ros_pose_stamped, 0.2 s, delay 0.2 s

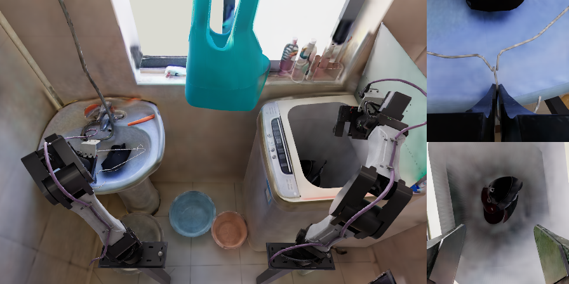R 370 -451 983, 74 -7 -67, -9 -100 0, 87. L 271 480 771, 31 -9 -95, -11 -99 6, 3. Camera -160 24 1664, 57 -1 -82, 1 -100 1
right_pose: {position: {x: 0.3702, y: -0.4511, z: 0.9832}, orientation: {x: 0.913, y: -0.043, z: 0.404, w: 0.018}}
right_gripper: {position: 0.0865}
left_pose: {position: {x: 0.2714, y: 0.4800, z: 0.7711}, orientation: {x: 0.985, y: -0.049, z: 0.160, w: 0.037}}
left_gripper: {position: 0.0030}

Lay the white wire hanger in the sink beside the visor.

left_pose: {position: {x: 0.2739, y: 0.4819, z: 0.7694}, orientation: {x: 0.986, y: -0.047, z: 0.157, w: 0.036}}
left_gripper: {position: 0.0000}
